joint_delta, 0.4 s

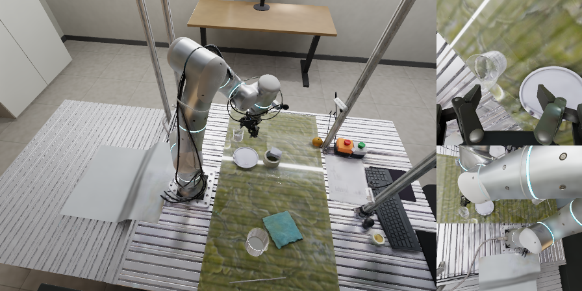R joints 23 -11 36 130 10 51 0, 257 341 122, -16 16 -97, 75 -63 -23, 76. Camera 233 -563 1150, -10 60 -79, 99 15 0

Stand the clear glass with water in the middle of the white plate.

R650475479531300537772520
